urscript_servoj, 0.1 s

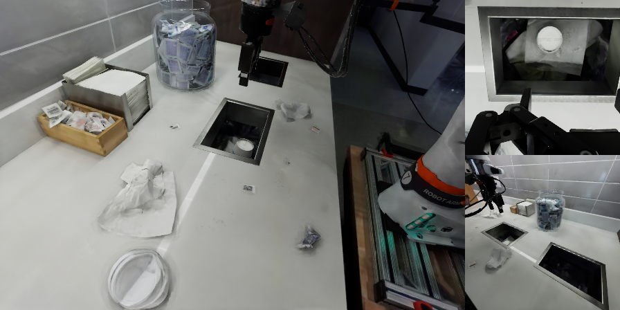R joints -8 -4 0 -130 -1 127 -11, 504 -68 158, 1 -1 -100, -5 100 -1, 88. Camera 383 506 427, 16 -71 -68, -94 -32 11
servoj([-0.1318, -0.0763, -0.0023, -2.2752, -0.0088, 2.2223, -0.1926])
rq_move(2)

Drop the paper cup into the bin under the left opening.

servoj([-0.1311, -0.0768, -0.0007, -2.2649, -0.0069, 2.2008, -0.1922])
rq_move(0)
